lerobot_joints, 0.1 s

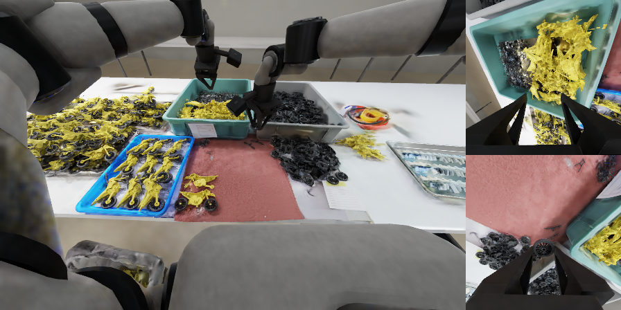R joints -99 38 -79 -104 13 22 -76, 463 -24 133, 5 2 -100, 83 56 5, 36. L joints -84 39 -57 -87 -6 32 -73, 634 135 210, 42 -4 -91, -90 11 -42, 59. Torso joints 440. Base. Camera 64 62 395, 70 -1 -72, -1 -100 1
{"right_j1.pos": -98.9, "right_j2.pos": 38.1, "right_j3.pos": -79.2, "right_j4.pos": -104.1, "right_j5.pos": 13.0, "right_j6.pos": 21.8, "right_j7.pos": -75.5, "right_grip.pos": 40, "left_j1.pos": -83.8, "left_j2.pos": 38.9, "left_j3.pos": -56.8, "left_j4.pos": -87.3, "left_j5.pos": -5.8, "left_j6.pos": 31.9, "left_j7.pos": -72.7, "left_grip.pos": 66, "t1.pos": 440.4, "forward.pos": 0.0, "left.pos": 0.0, "turn_left.pos": 0.0}

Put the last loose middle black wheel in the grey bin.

{"right_j1.pos": -97.7, "right_j2.pos": 39.6, "right_j3.pos": -76.4, "right_j4.pos": -101.8, "right_j5.pos": 10.7, "right_j6.pos": 21.6, "right_j7.pos": -77.2, "right_grip.pos": 22, "left_j1.pos": -83.8, "left_j2.pos": 38.9, "left_j3.pos": -56.7, "left_j4.pos": -87.3, "left_j5.pos": -5.8, "left_j6.pos": 31.9, "left_j7.pos": -72.9, "left_grip.pos": 67, "t1.pos": 440.4, "forward.pos": -0.2, "left.pos": 0.1, "turn_left.pos": 0.0}
